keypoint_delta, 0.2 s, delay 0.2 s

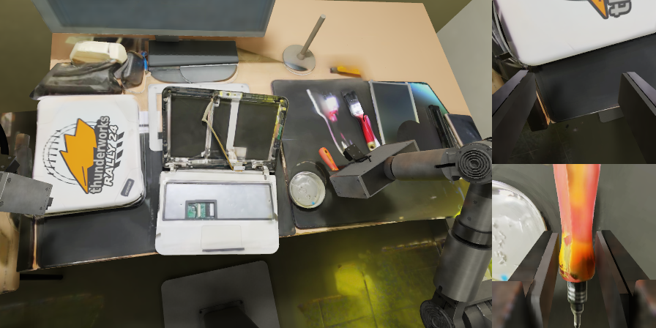R 319 580 195, -16 96 25, 85 1 53, 18. L -268 508 93, 11 99 9, 99 -10 -11, 42. Camera 652, 16 93 32, 98 -17 0

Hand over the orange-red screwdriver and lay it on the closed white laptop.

R433438480497499478453499474 L592478509529486500556491547
